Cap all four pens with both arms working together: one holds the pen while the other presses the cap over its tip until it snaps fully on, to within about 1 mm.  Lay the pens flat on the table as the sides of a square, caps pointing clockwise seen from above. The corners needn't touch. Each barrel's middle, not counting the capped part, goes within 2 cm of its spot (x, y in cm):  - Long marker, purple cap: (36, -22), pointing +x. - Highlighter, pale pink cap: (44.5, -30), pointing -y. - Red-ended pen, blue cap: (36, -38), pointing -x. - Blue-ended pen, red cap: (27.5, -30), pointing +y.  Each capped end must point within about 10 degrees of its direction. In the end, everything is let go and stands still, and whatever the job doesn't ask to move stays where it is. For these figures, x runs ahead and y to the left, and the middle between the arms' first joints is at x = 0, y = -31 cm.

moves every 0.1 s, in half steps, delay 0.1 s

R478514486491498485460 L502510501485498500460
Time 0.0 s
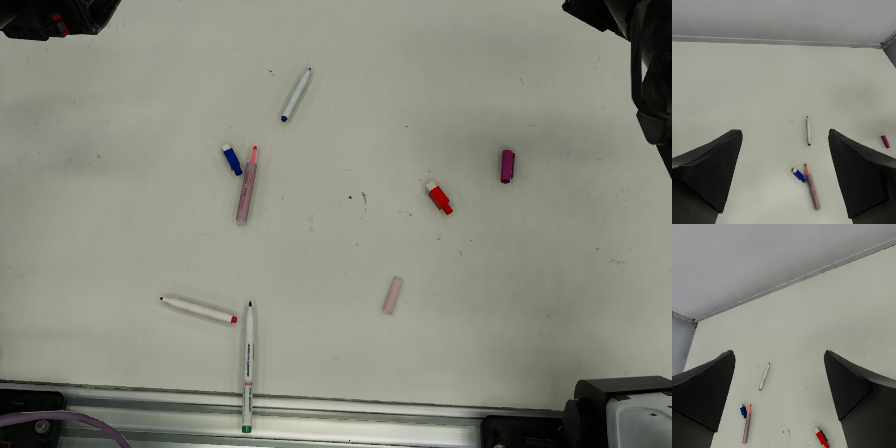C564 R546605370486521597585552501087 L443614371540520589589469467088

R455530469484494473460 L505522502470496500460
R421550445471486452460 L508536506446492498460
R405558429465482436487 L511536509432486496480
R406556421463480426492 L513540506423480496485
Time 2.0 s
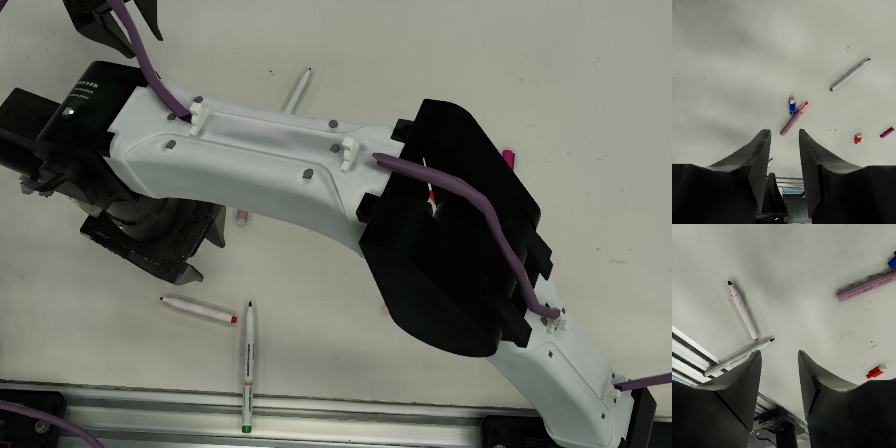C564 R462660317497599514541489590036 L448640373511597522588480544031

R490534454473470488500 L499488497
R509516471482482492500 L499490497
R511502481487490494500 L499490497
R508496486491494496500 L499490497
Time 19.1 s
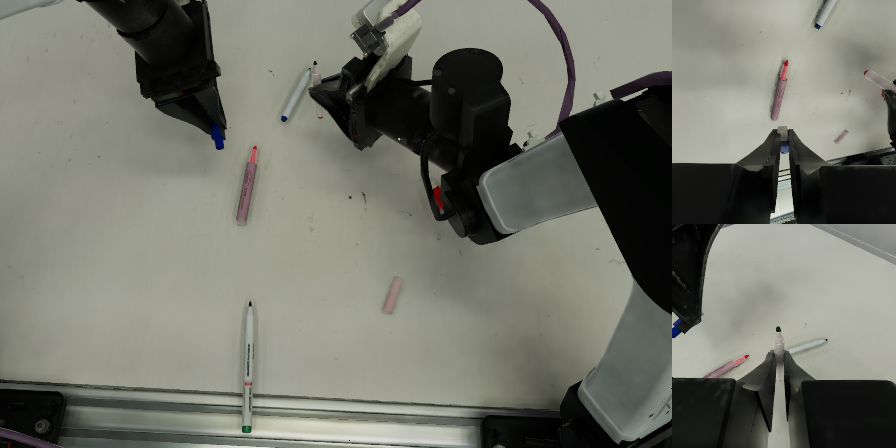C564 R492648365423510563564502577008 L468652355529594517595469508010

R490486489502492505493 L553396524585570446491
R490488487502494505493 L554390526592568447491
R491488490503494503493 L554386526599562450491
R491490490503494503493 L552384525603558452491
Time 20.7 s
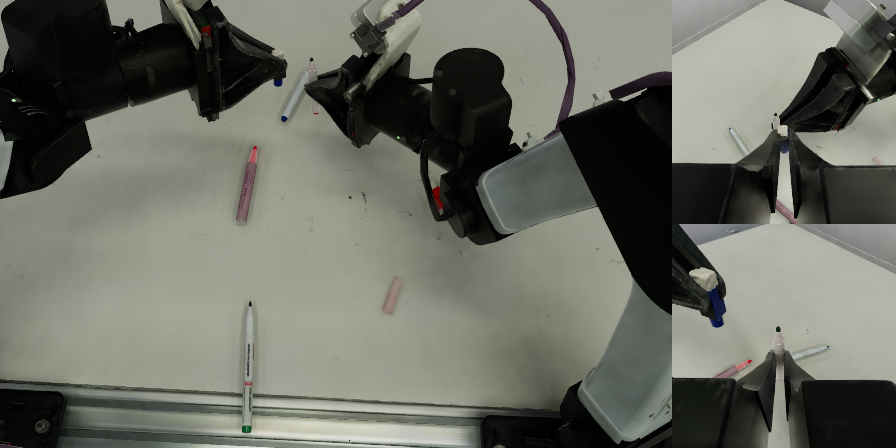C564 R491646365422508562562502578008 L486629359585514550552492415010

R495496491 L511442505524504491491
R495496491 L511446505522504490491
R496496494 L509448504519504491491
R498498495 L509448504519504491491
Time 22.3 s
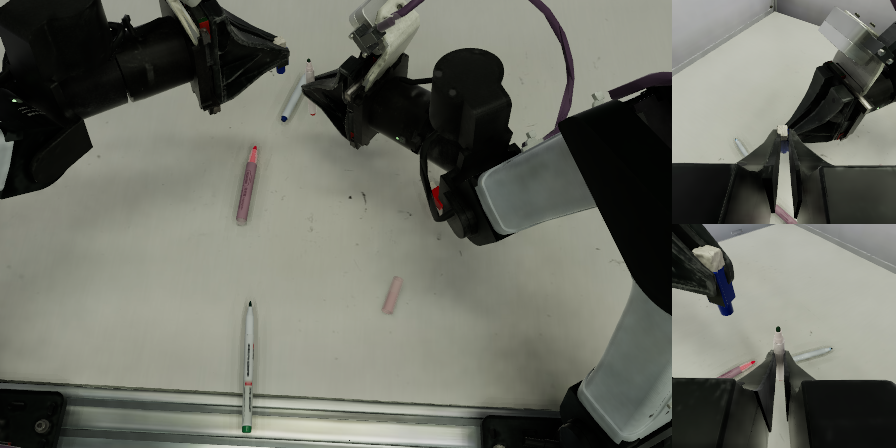C564 R490646364421507561561502579008 L487626359586509551551497414010

L505466502510502493491
L505466502510502493491
L505466502509502495491
L505468502509502495491
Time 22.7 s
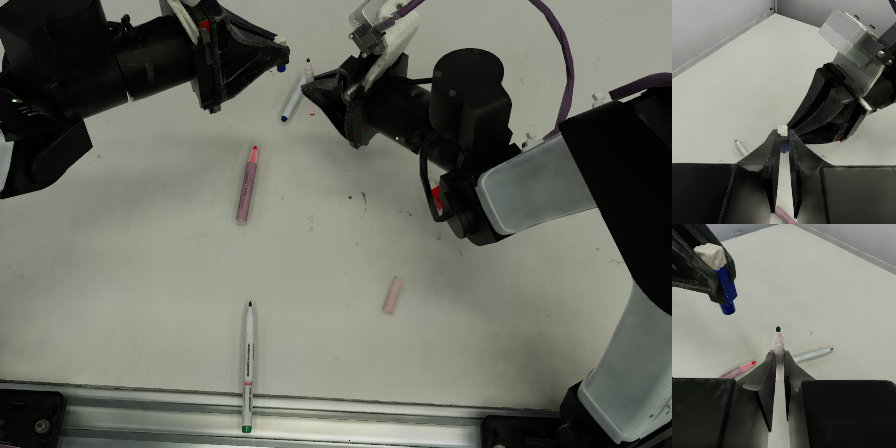C564 R490645364421507560561502579008 L487626359586509551551497414010

L505470502509502495491
L505468502509502495491
L505468502509502495491
R500510500 L504468502508502492491
R500518500496500498493 L504466502508502492491
R501518503 L504466502508502492491
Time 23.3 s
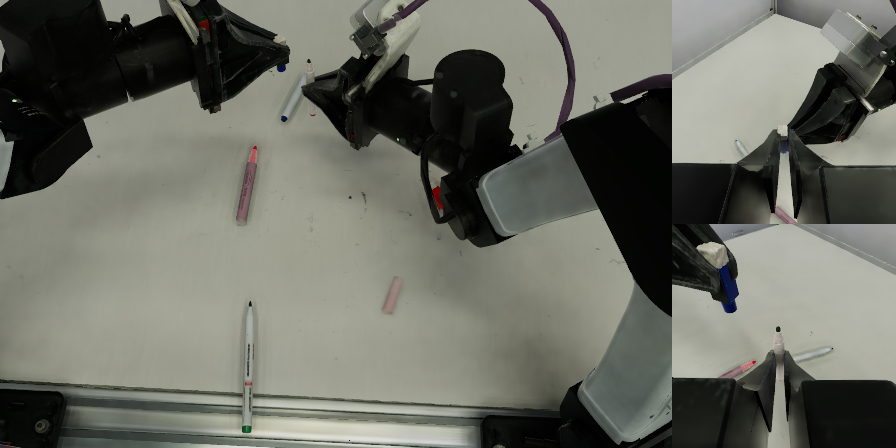C564 R490645364421506560561502579008 L487625359586508551551497414010

R499518502 L504468502508502492491
R493514497496498498493 L499470506508500492491
R486510492498496499493 L496472509507498494491
R486510492 L497474507505498494491
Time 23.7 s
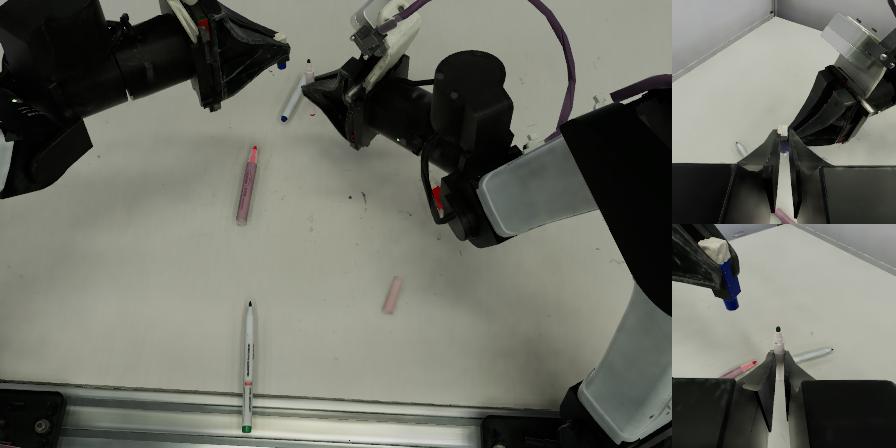C564 R490645363420506560560502580008 L487625360586507551551498414010

R485506489 L499476506504500495491
R488504492498496499493 L499476506504500495491
R488502492 L500476504504500495491
R490498493500498500493 L499476506504500495491
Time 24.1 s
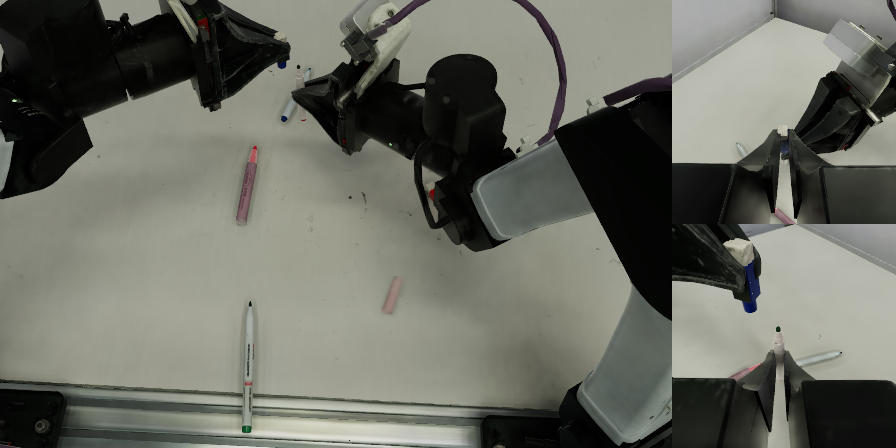C564 R487645362419506558558502581008 L487625360586507551551498414010

R489496491500496500493 L499476506504500495491
R487494490502496501493 L499476506504500495491
R490494493 L499476506504500495491
R493498497 L499476506504500495491
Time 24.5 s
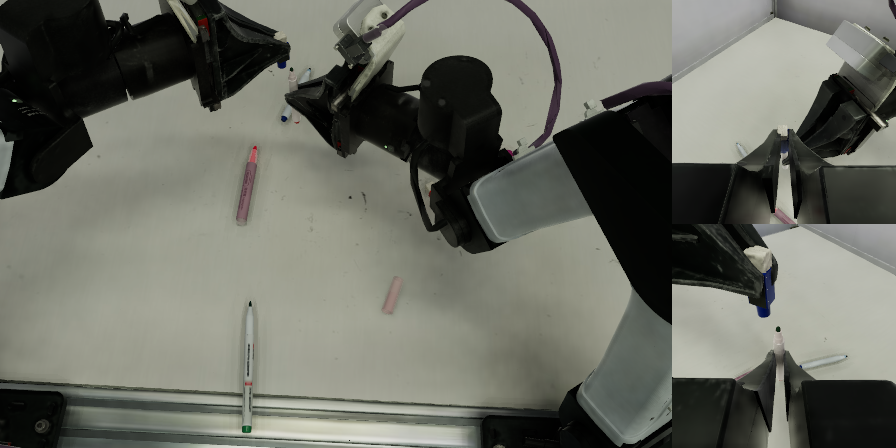C564 R486644360418505556557502582008 L487625360586507551551498414010

L499476506504500495491
L500478504504500495491
R496498498 L501482503504500495491
L501488498
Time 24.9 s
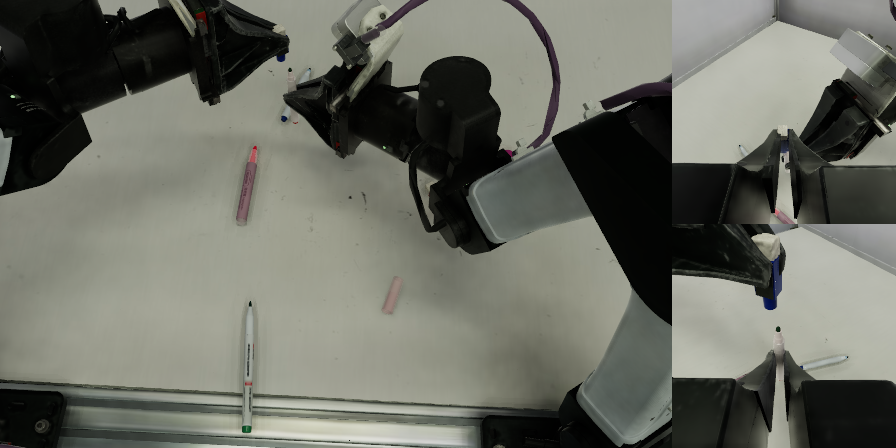C564 R485644360417505556556502583008 L487623361586506551552498414010

L499494497
L499496497
L499498497
L499496497
L499498497
L499498497
L499498497
L499498497
L499498497
L499498497
hold
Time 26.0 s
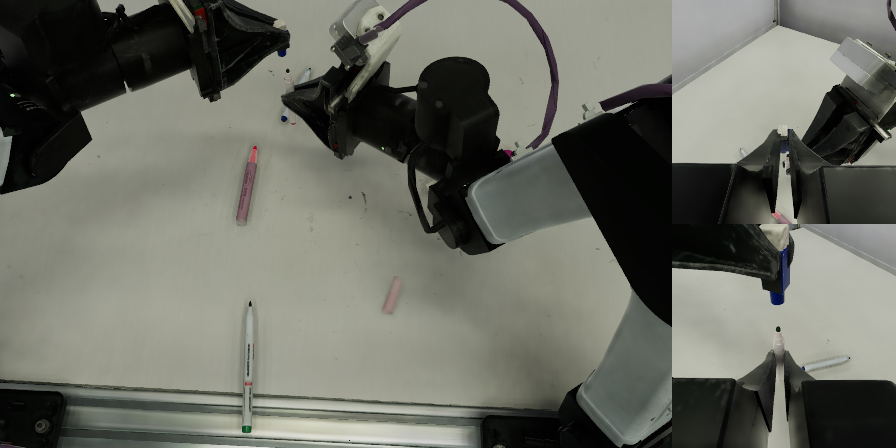C564 R485644360417505556556502583008 L487622361586504552552499414010

hold
hold
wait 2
L499502497
L499504497
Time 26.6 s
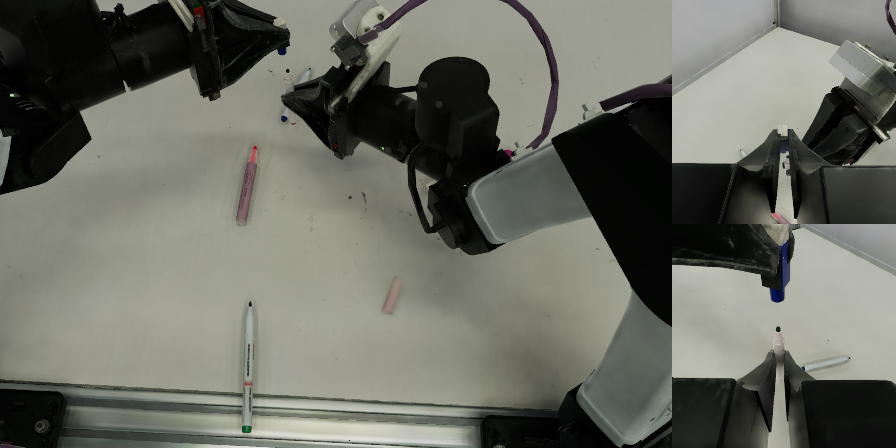C564 R485644360417505556556502583008 L487621361586503552552499414010

L499504497
L499506497
L499506497
R503496503 L503506493497502501491
R504494506501502503493 L509506489497504501491
R505494504 L509506489
R503494503 L509508491
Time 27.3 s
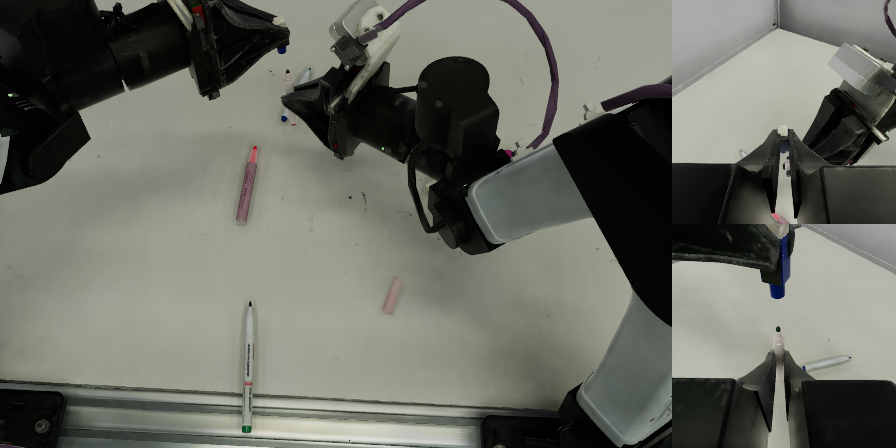C564 R485644359417505556556502583008 L487621361586503551552499414010

R503494503 L507508490
R503494503 L506508492
R503494503 L507508490
R503494503 L507508490
R503494503 L509508491
R503494503 L507508490
R501494503 L507508490
R501496503 L506508492
L507508490
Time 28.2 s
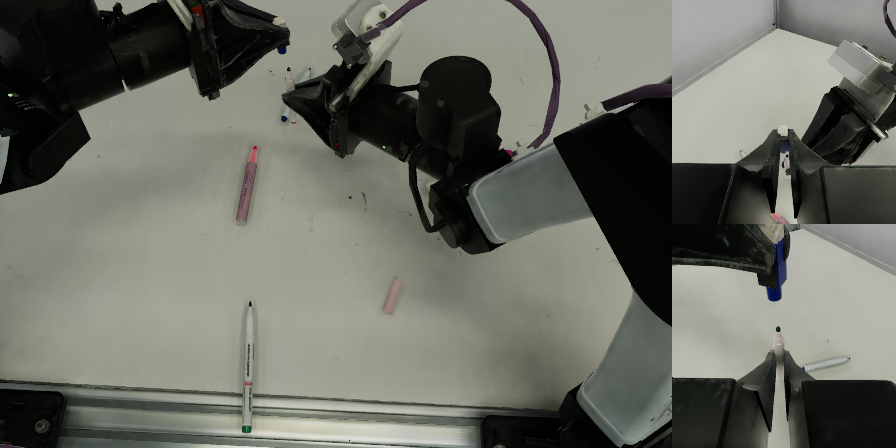C564 R485643360417504556556502583008 L487621361586503551551499414010

L507508490
L507508490
L507508490
L509508491
L506508492
L504508495
L502508495
L504508495
L504508495
L504508495
L504508495
L504508495
L502508495
L502508496
L501508498
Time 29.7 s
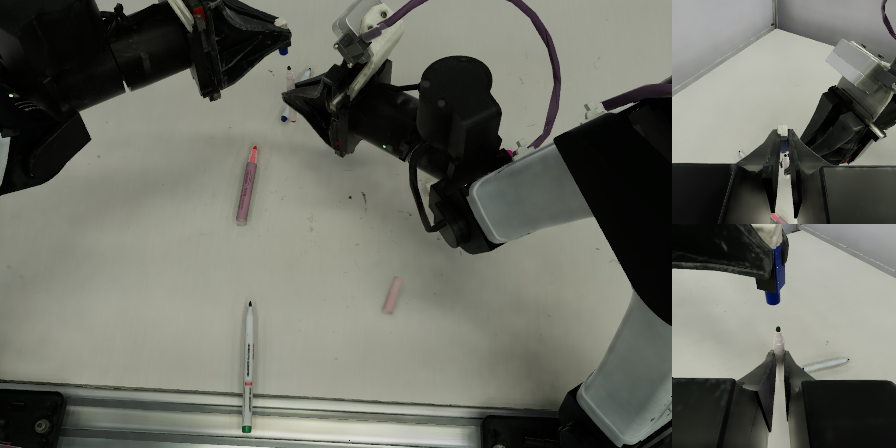C564 R485643360417504556556502583008 L488621360586503551551499414010

L501508498
L501508498
R496506498499500497493 L502508496
R494510495499498497493 L502508495
R494510495 L502508496
R494510495 L501508498
R495510496 L498508499
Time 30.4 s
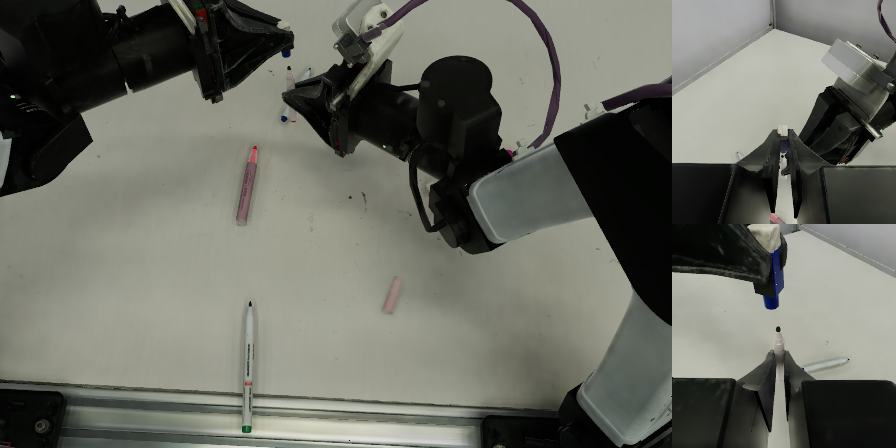C564 R485643360417504556556502583008 L488621360587503550550499413010

R495510496 L498508499
R495510496 L498508499
R495510496 L498508499
R496510498 L497508501
R496510498 L497508501
R496510498 L497508501
R496510498 L497508501
R496508498 L497508501
R496508498 L497508501
R496510498 L497508501
R496510498 L497506501
R496510498 L499504502
R496508498
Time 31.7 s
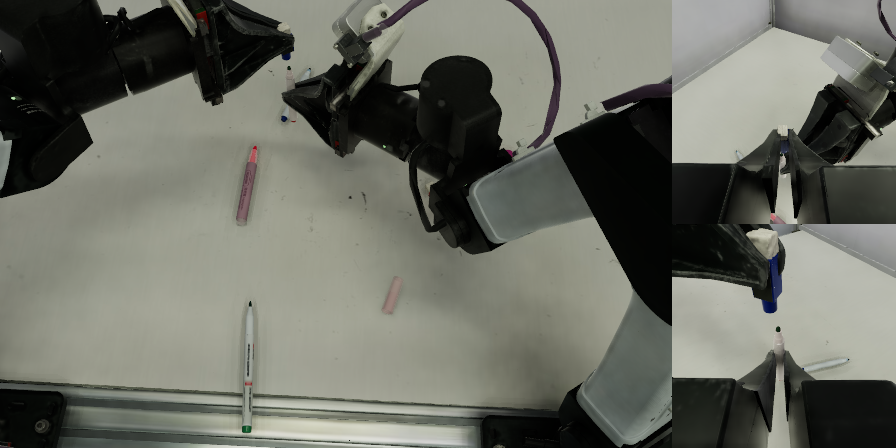C564 R485643360417504556556502583008 L488621359587504550550498413010

R496510498
R496510498
R496508498
R496508498
R496510498
R496508498
R496510498
R496508498
R496510498
R496510498
R496516498497500497493
R496522498495500496493 L500498500
R496526498495498496493
R497524497495498496493
R495518496
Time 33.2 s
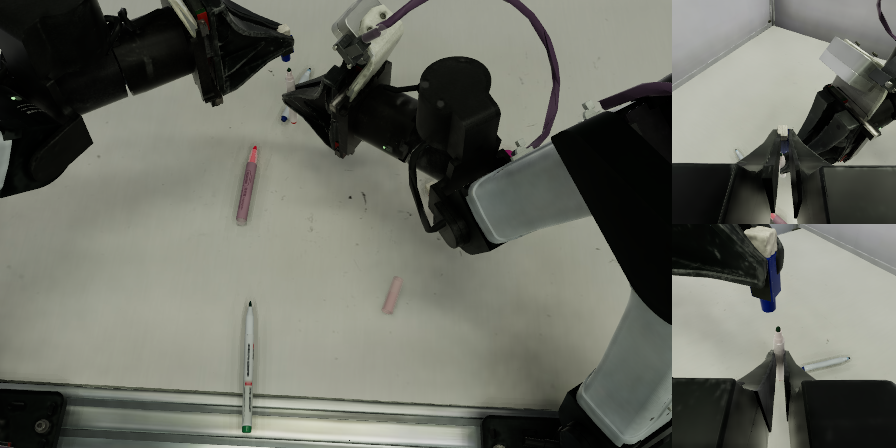C564 R485644360417505556556502583008 L488622359587504550550498413010

R495512496 L497498503
R494510495 L496498505
R494512495 L496498505
R494510495 L497498503
R495510496 L499498502
R495510496
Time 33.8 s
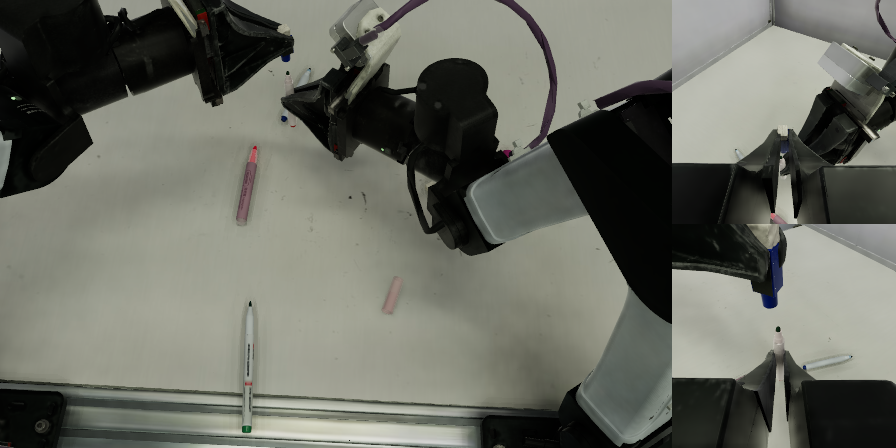C564 R485645359417505556556503583008 L488622359586504550550498414010

R495510496
R495512496
R495510496
R495510496
R497510497
R495510496
R495510496
R495512496
R495510496
R495510496
R497510497
R495510496
R495510496
R497510497
R495512496
R495510496
R495510496
R497512497
R497510497
R495510496
R495510496
R495510496
R495512496
R495512496
R497510497
R498510499
R498510499
R498510499
R498510499
R498510499
R498510499
R498508499
R498506499
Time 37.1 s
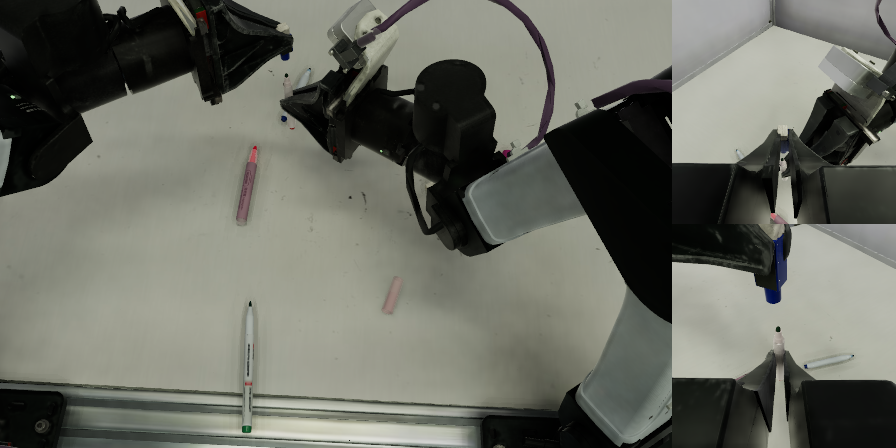C564 R484646359417506555556503583008 L488622359587504550550498413010

hold
hold
hold
hold
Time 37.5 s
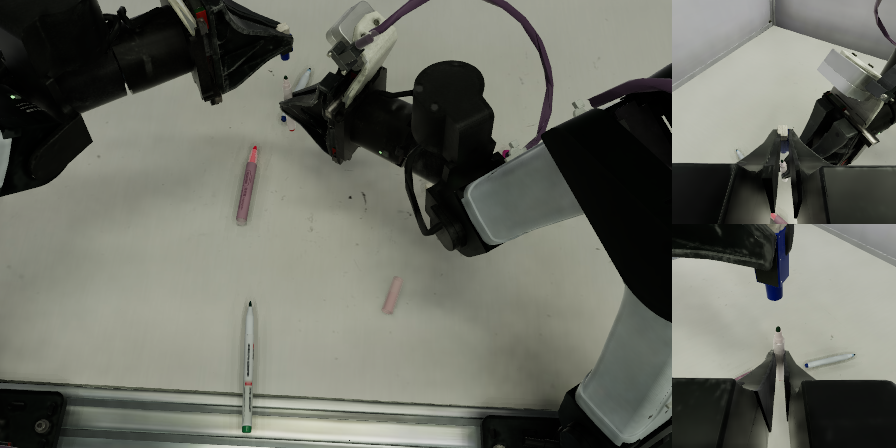C564 R484646359417506555555503583008 L488622359587504550550498413010

hold
R500490500502500501493
R500482500503500503493
R500472500505500504493
R501464498506500505493
R501456498508500506493
R501448498510500507493
R501452498510500507493
R501462498508500506493
R501472498505500504493
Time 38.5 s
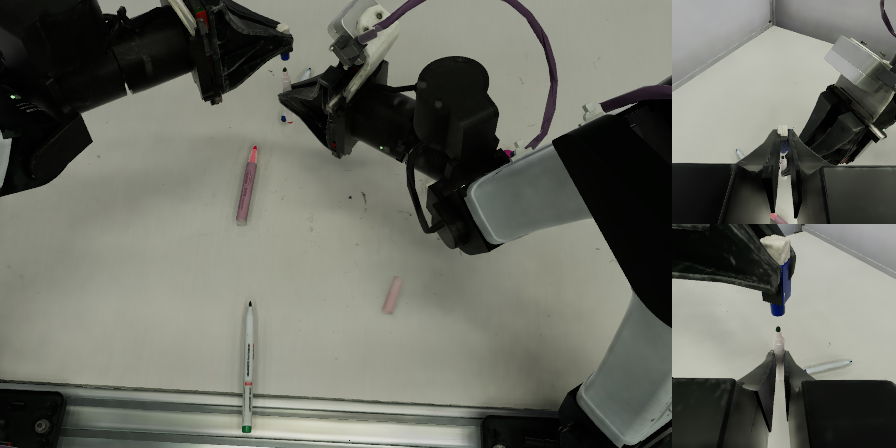C564 R484642359417504555555501583008 L488622359587504550550498413010

R501476498
R501476498
R501476498
R501476498
R501476498
R501478498
R501482498
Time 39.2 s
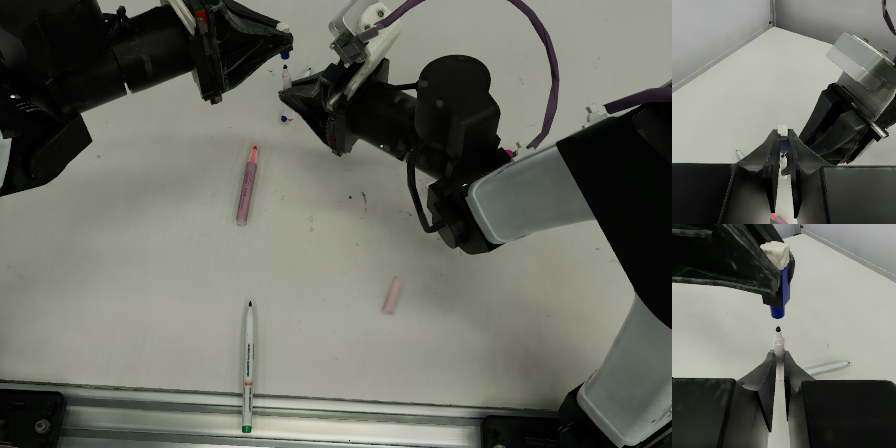C564 R484641359417503556556501583008 L488621360587504550550498413010

R501490498
hold
hold
hold
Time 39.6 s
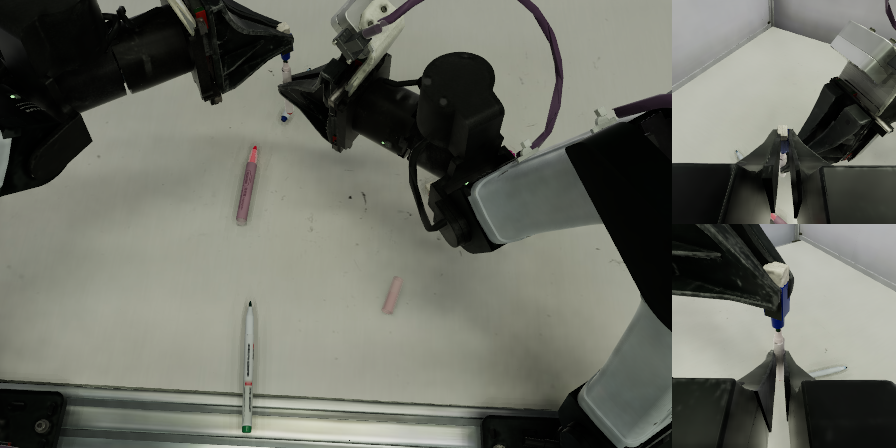C564 R484639359417501556556500583008 L488621359587504549550498413010

R502502501 L502510501
L504518502497500503491
R504500502 L505526502496500505491
L506528501496500505491
R502490501504500502493 L504530500493500506491
R501476498506498505493 L504536500492500508491
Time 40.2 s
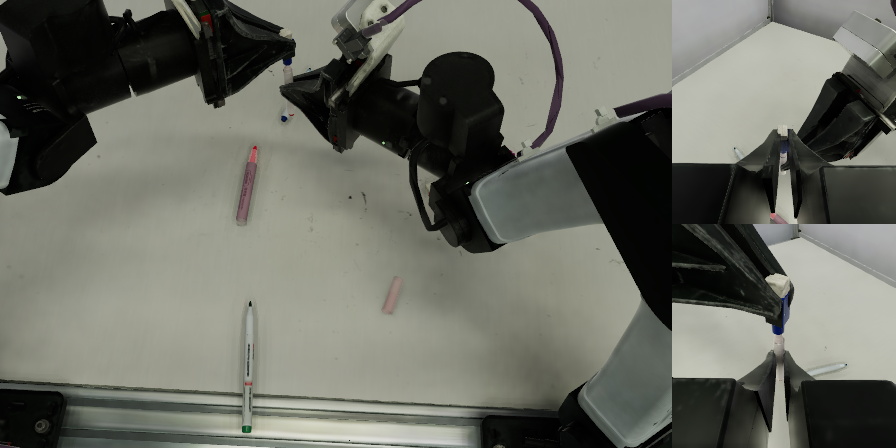C564 R485640360417502556556501583008 L489624360587506549549497413010

R501460498512498508493 L503548499487500510491
R501448498516498509493 L503556499486500511491
R499450497518498508493 L501550498486500511491
R497444497520496509493 L499556497484498512491
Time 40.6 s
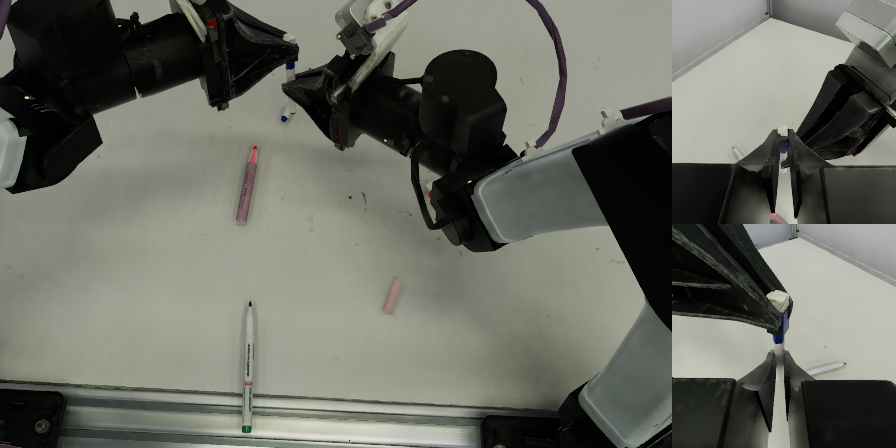C564 R486639360418502558558502582008 L489626360587507548549497413010

R496440494522496510493 L497562497481498513491
R495434491524494511493 L496570494480498515491
R495430491526494511493 L494576493477498516491
R493424490527492512493 L492582492477498518491
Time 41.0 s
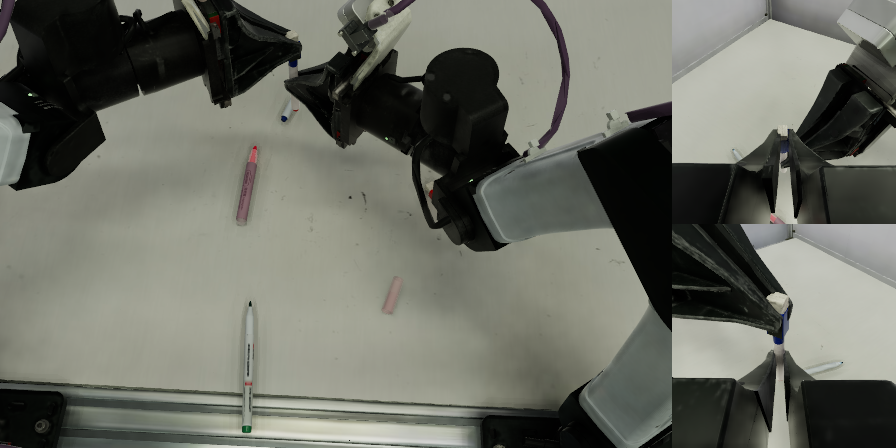C564 R486639360419502559559502581008 L490625361587506548548497412010

R494420489531492514493 L492590492474498519491
R492418488531492514493 L491592491474496519491
R490418487531492514493 L491592491474496519491
R489418486530490516493 L490592489474496519491
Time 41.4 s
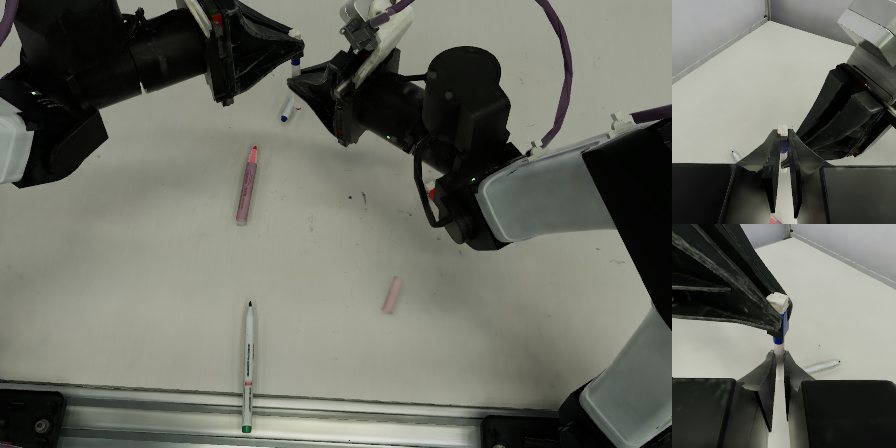C564 R487638361420503560560502580008 L491625361588506548548497412010

R489418486530490516493 L488592488473496521491
R487418485530490516493 L488592488473496521491
R487418485530490516493 L488592488473496521491
R487418485530490516493 L488592488473496521491
R487418485530490516493 L488592488473496521491
R487418485530490516493 L488592488473496521491
R487420485530490516493 L488594488473496521491
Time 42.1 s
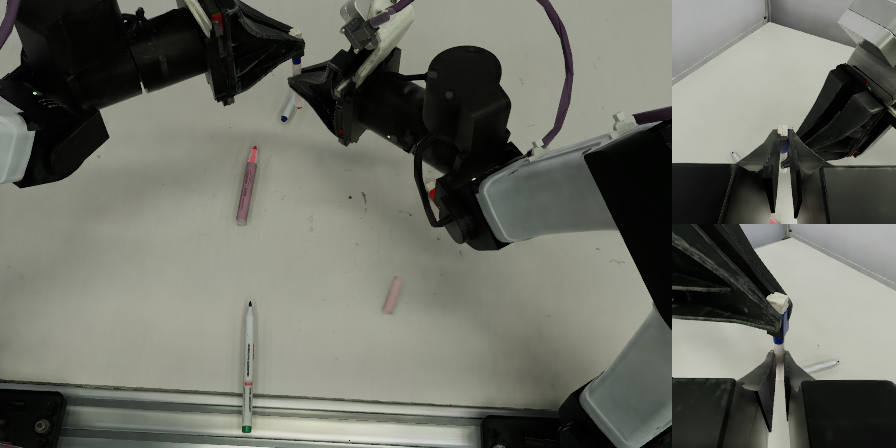C564 R487638361420503560560501580008 L491625361588505548548497412010

R487424485528490515493 L485596489472496523491
R487428485527488514493 L485600489470496524491
R485432485526488516493 L485604489470494524491
R485432485524488515493 L485604489470494524491
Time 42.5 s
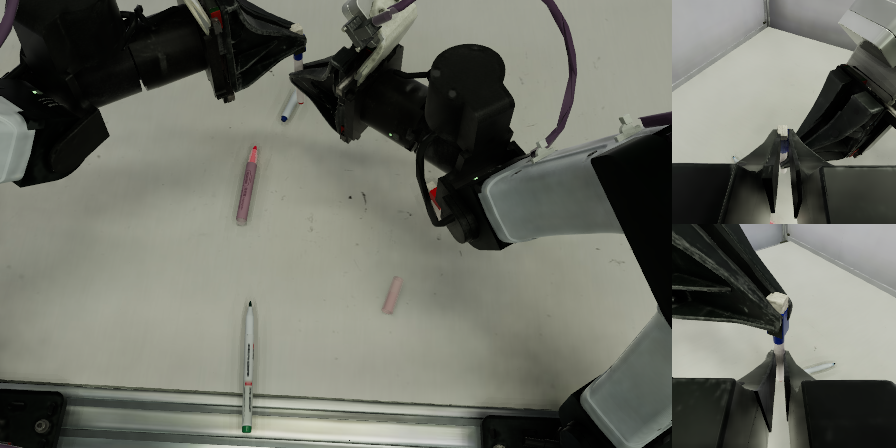C564 R488637361420502561561500580008 L491624361588503547547498412010

R483436484524488515493 L483608488470494524491
R483434484524488515493 L483608488470494524491
R482458486517488510493 L483584488474494519491
R482482486510488507493 L483562488480494515491
R482504487505488504493 L483540488486494511491
R481526489498488499493 L483518488493494506491
R481528489498488499531 L483520488492494508491
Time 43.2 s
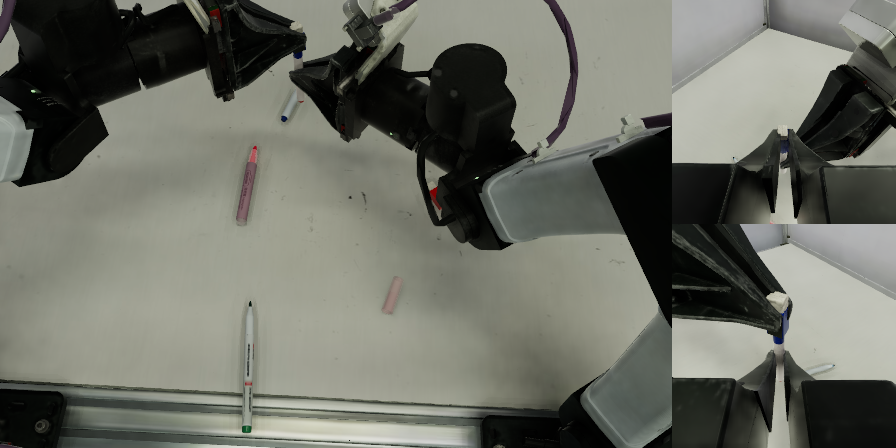C564 R487636361420500560560499580008 L491622361588503547547498412010

R483532490496490498531 L485526489492494508491
R484538491493492497527 L487532490490494507491
R498554504485500493500 L490528489492496508491
R504562511484504491500 L490528489493498506491
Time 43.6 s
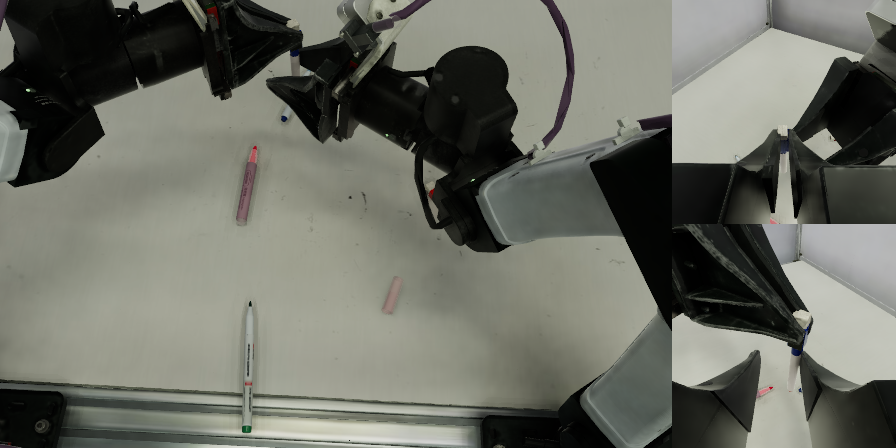C564 R484632358416494555555496584038 L490622361588503548548499412010

R504562511484504491500 L490526489493498506491
R504562511484504493500 L490526489493498506491
R504562511482504492500 L490526487493498506491
R504562511483504490500 L490526489493498506491
R504562511483504490500 L490526489493498506491
R506562511483504490500 L490526487493498506491
R504562511483504490500 L490526489493498506491
R504562511483504490500 L490526487493498506491
R506562511483504490500 L490526487493498506491
R506562511482504492500 L490526489493498506491
R504562511482504492500 L490526489493498506491
R504562511483504490500 L490526487493498506491
R506562511483504490500 L490526487493498506491
R506562511483504490500 L490526487493498506491
R504562511483504490500 L490526487493498506491
R504562511483504490500 L490526487493498506491
R506562511482504492500 L491526490493498506491
R507564514482506492500 L495514491496498505491
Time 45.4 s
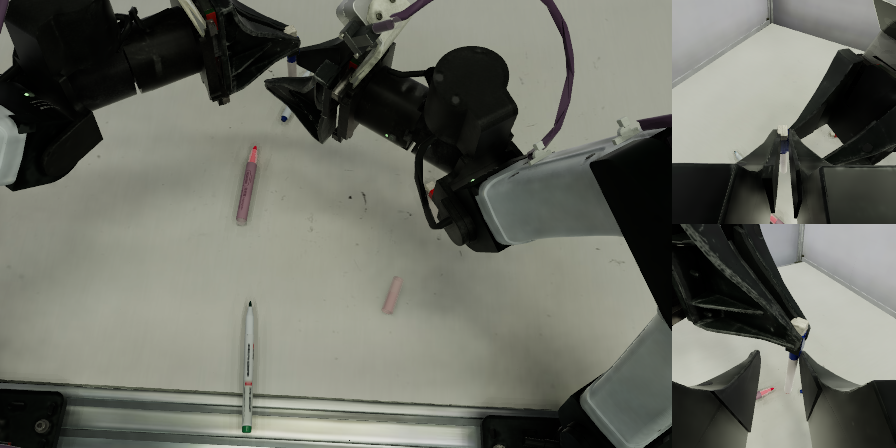C564 R484631358416493553554496584038 L489625360587506549549497413010

R508566517483508490500 L500498496
R510568517481508489500 L502490496
R510572517479510488500 L501490498
R510572517479510488500 L502490496
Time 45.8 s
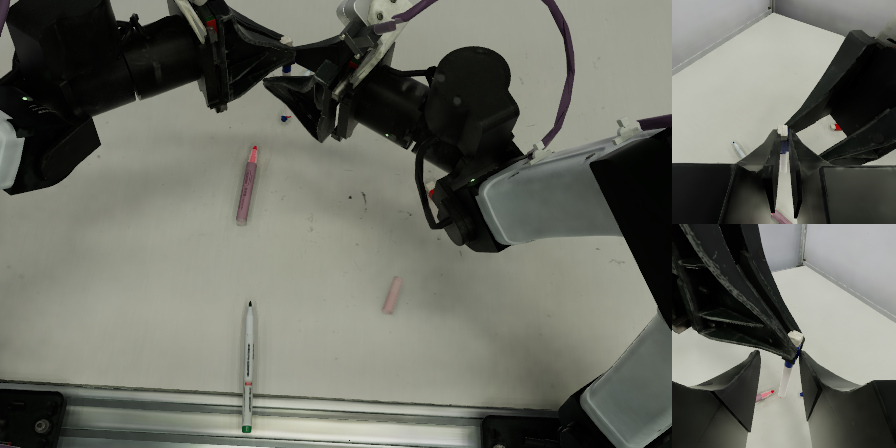C564 R484630357415492552553495585038 L488627360586509550551496414010

R510572517479510488500 L502490496
R512572518479510488500 L502490496
R512572518479510488500 L502490496
R512572518479510488500 L503490497
R512572518479510488500 L504490495
R537572501479510488500 L504490495
R563570482479510488500 L504490495
R576564481453510483500 L502490496
R585544492430512480500 L502490496
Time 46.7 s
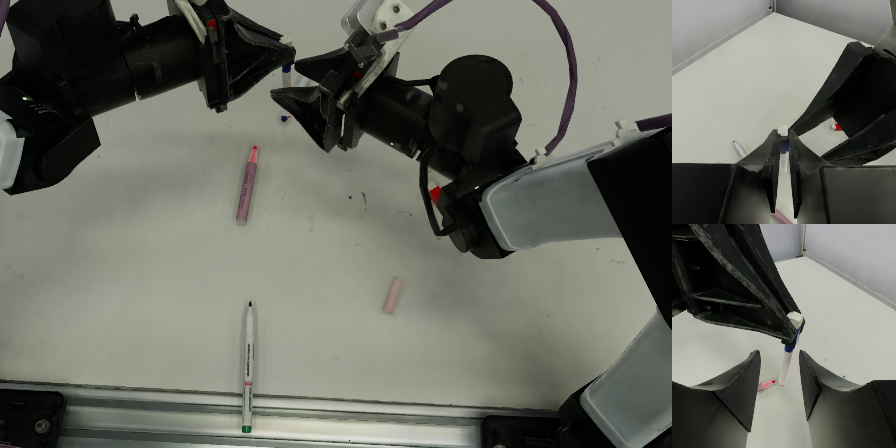C564 R485634357415495553553497584038 L488627360586509550551496414010

R568524509409516477500 L507500494511504514491
R555534514393518474500 L510510491518504528491
R548568510378526470500 L517524486531508553491
R552600501365532464500 L524528486539512570491
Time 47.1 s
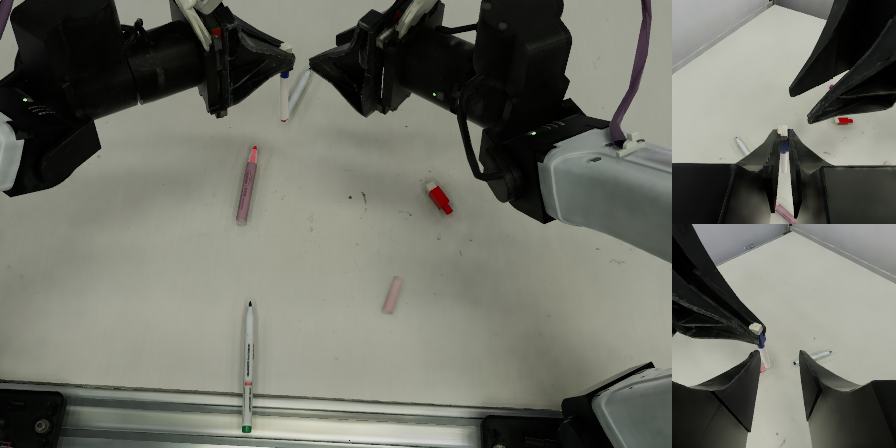C564 R495626361420514559560514579038 L488630359586514550550502413010

R560604498363544463500 L526528490547518580491
R566602499367554460500 L522532495550522586491
R572598495372564458500 L516546494548526589491
R576592488380568455500 L514560493545530595491
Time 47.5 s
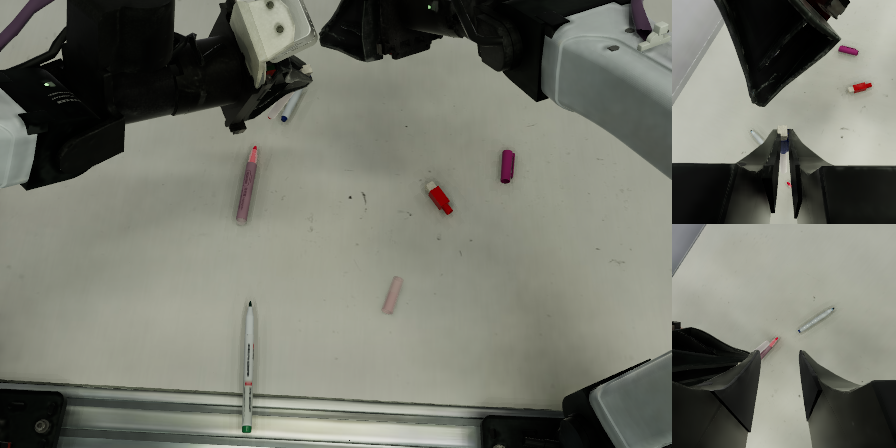C564 R499628368432550554574540555038 L493633356582533547536535413010

R579582485390576453500 L514572493540536597491
R582572484397580452500 L511574490538540598491
R581564479410578451500 L511570490535546594491
R577558475418574453500 L510564487532550591491
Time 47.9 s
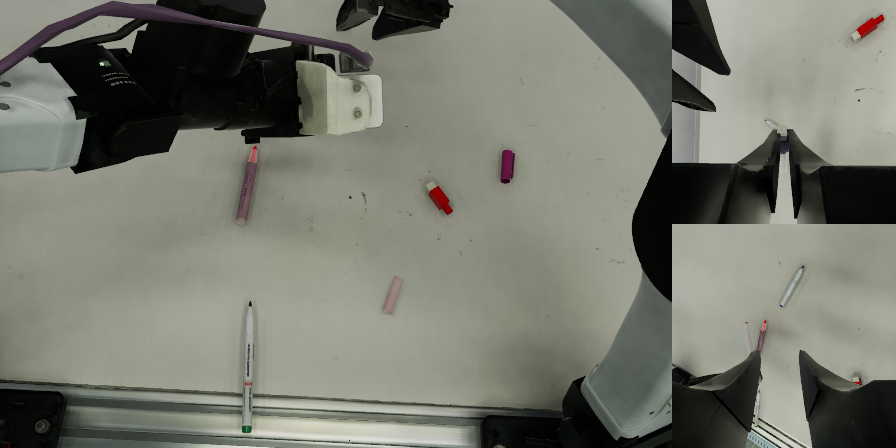C564 R503631372454577545589543517038 L496641354571555544506557418010

R571554468434560457500 L513562486528556589491
R562550464445550462500 L511560485525560588491
R553546460457534470500 L512560483518566587491
R543538462467522476500 L511560481513568584491
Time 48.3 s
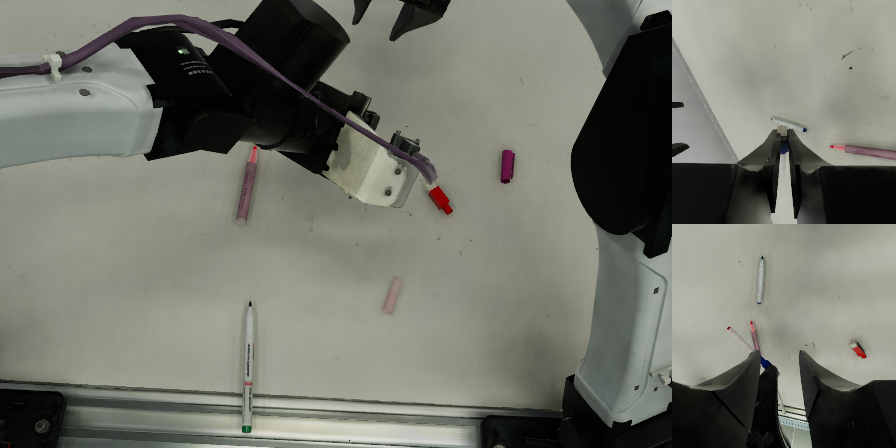C564 R509634374478592532593529480038 L499650353551578537456560433010

R536536468475514482500 L510562478507572582491
R530534472479510484500 L507564475503574582491
R527532479482508486500 L506566472497578580491
R525532478482508486500 L505566469493580580491
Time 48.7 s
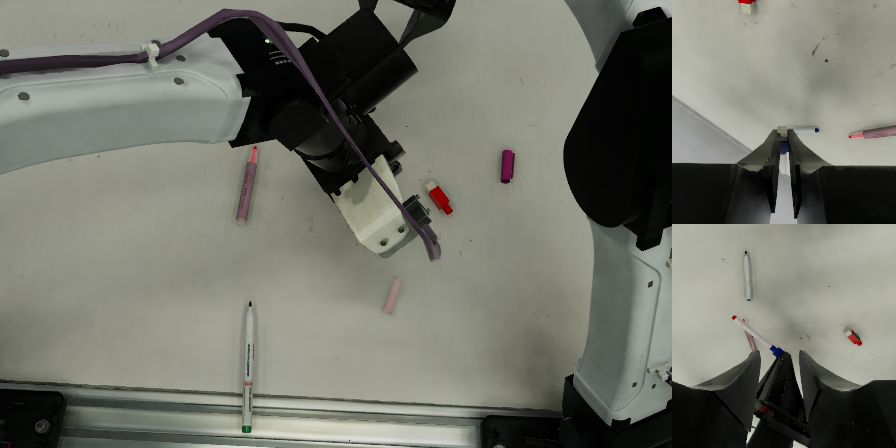C564 R511635372483594528593525474038 L502657351531591527419540457010

R526530481483506488500 L500564470487576573491
R526530481483506488500 L494562469485570568491
R525530483483506488500 L484560471486552551491
R522530481483506488500 L481556474487536538491
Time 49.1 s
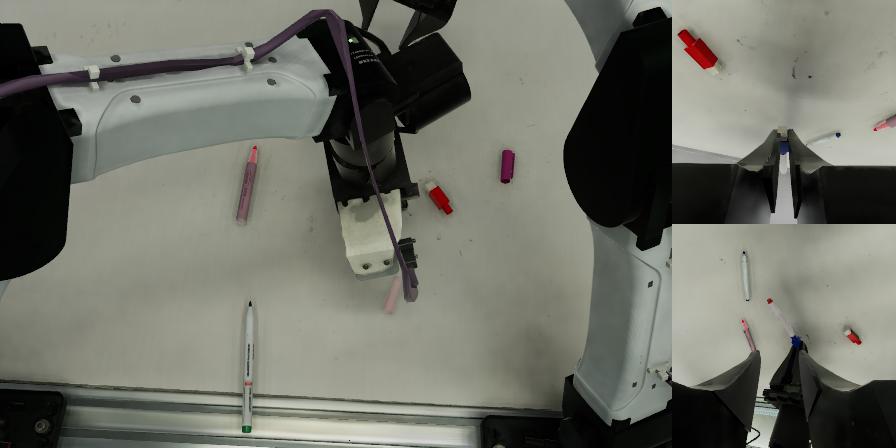C564 R511635372483594528593525473038 L506665350510598518402513486010

R522530481483506488500 L479550478489522526491
R522530481483506488500 L486544483493514516491
R523530482483506488500 L491542485494508513491
R523530482483506488500 L490542487495506511491
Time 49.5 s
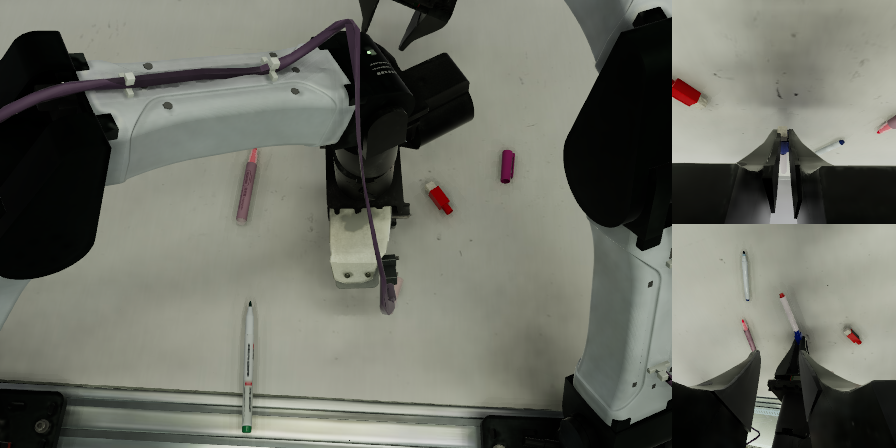C564 R511635372483595528593524473038 L505669349503599515400504496010

R521528483485504489500 L490542487493504510491
R519524487487504490500 L489544484493504510491
R518522488489504491500 L489540484493504510491
R518522488489504491500 L489534484493504510491
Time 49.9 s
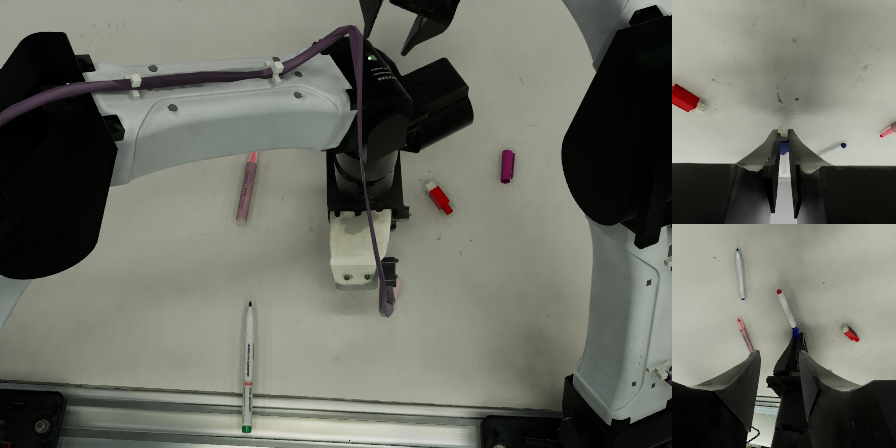C564 R512636371485595526593523472038 L505671349503599516400503496010

R516522488489504491500 L489532484493504510491
R516522488489504491500 L489530484493504510491
R516522488489504491500 L489530486493504510491
R516522488489504491500 L489530484493504510491
R516520488490504493500 L489530484493504510491
R514518489490502493500 L489530484493504510491
